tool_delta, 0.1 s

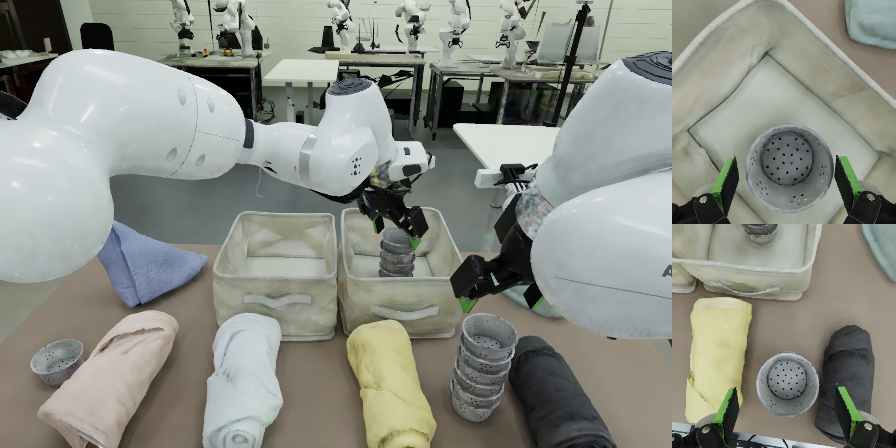R 219 356 441, -6 91 42, 99 0 14, 87. L 133 427 730, 34 90 28, 69 -4 -73, 86. Camera 562, 1 48 88, 100 -2 0

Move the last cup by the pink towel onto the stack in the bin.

R500500500500500500500 L501501499500500500501
